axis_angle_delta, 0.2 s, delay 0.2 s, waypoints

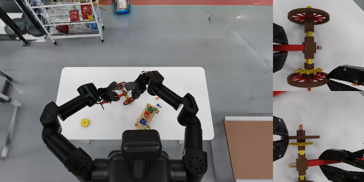R 486 40 90, -20 33 -92, 88 48 -2, 7. L 499 161 54, 25 -43 -87, -87 -49 -1, 14. Camera 29 1 1346, 37 1 -93, 1 -100 -1

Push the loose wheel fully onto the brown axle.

right position: 0.1 0.0 0.1; rotation: 0.50 -0.68 -0.54 0.4; gripper: 1.6
left position: 0.0 0.0 0.0; rotation: 0.02 -0.99 -0.12 0.1; gripper: 0.0
